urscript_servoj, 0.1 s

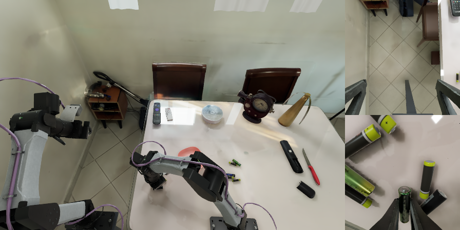R joints 64 123 87 -53 0 110, 175 48 17, 0 1 -100, -73 -69 0, 14. L joints 13 74 90 -78 5 12, 277 356 305, 48 1 -88, -1 -100 -2, 90. Camera -109 -49 885, 64 2 -76, 4 -100 0
servoj([1.1141, 2.1487, 1.5098, -0.9242, -0.0070, 1.9275]) # right
rq_move(216) # right
servoj([0.2188, 1.2900, 1.5756, -1.3595, 0.0941, 0.2124]) # left
rq_move(0) # left

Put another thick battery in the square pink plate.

servoj([1.1092, 2.0746, 1.5875, -1.0475, -0.0124, 1.9104]) # right
rq_move(232) # right
